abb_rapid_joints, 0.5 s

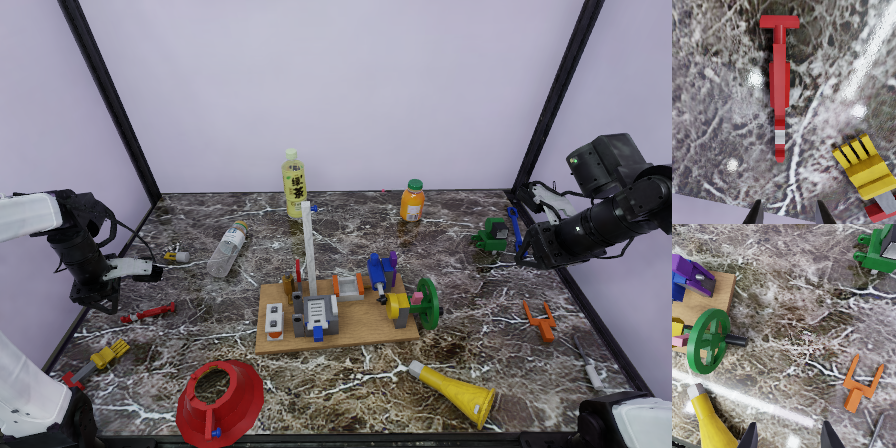R joints 14 62 68 -68 -6 -2, 237 -331 223, 42 21 -88, 27 -96 -10, 36. L joints 12 92 63 -61 -1 82, 264 461 70, -2 1 -100, -94 -35 1, 31. Camera -171 -6 653, 76 1 -65, 0 -100 -1
T_ROB_R: MoveAbsJ [13.7,62.2,68.1,-68.3,-6.3,-1.7], vmax, fine, tool0;
T_ROB_R: g_MoveTo 35.6;
T_ROB_L: MoveAbsJ [12.2,92.2,63.3,-61.3,-1.2,82.3], vmax, fine, tool0;
T_ROB_L: g_MoveTo 30.9;

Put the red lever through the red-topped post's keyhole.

T_ROB_L: MoveAbsJ [12.7,93.4,60.8,-57.9,-0.2,84.2], vmax, fine, tool0;
T_ROB_L: g_MoveTo 30.4;
